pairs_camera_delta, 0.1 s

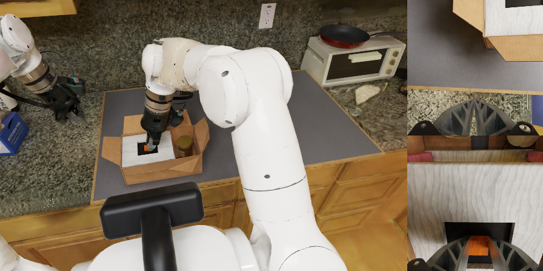R -173 32 812, -25 73 63, 21 68 -71, 20. L -361 -45 776, 22 55 81, 22 78 -59, 0. Camera 735, 0 -72 -69

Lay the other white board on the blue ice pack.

R: position x=+2 y=+1 z=+0 rotation rx=-0.1 ry=+0.2 rz=-0.2 grip=-20 | L: position x=+0 y=+0 z=+0
